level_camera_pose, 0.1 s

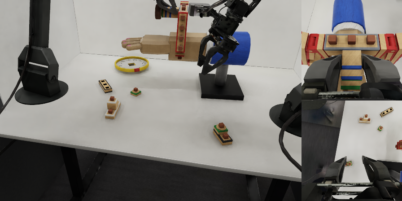R 148 255 614, -44 90 -1, 2 3 100, 52. L 80 164 902, 71 70 -9, -14 1 -99, 31. Camera 476, 0 52 86, 100 0 0
R537564403456590499502503600052 L520541475571570491486501401031

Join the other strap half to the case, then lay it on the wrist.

R537564403456590499502503600053 L520544477570571489485500401000
